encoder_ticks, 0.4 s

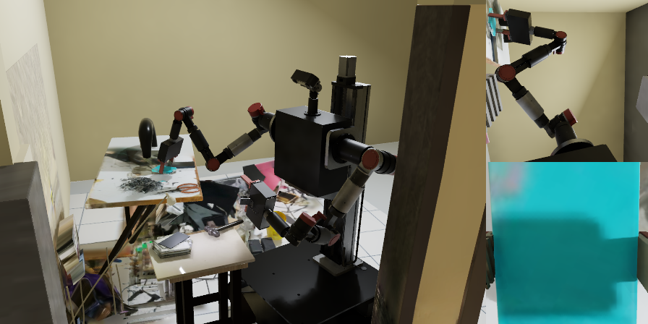R joints 149 -80 -61 -95 -38 127 -1, 470 -580 152, 19 -28 -94, -82 -57 0, 67. L joints -110 -108 77 -105 -88 98 -34, 451 106 297, 1 -97 26, 0 26 97, 70. Torso joints 330. Base. Head -12 53. Camera 1206 1292 904, -50 -79 -34, -84 54 0
3745,1136,1354,968,1619,3494,2036,67,795,820,2925,853,1047,3163,1666,70,330,0,0,2048,1917,2646

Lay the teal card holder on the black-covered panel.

3870,1132,1269,986,1583,3599,1974,56,795,820,2925,853,1047,3163,1666,70,330,0,0,2048,1918,2646
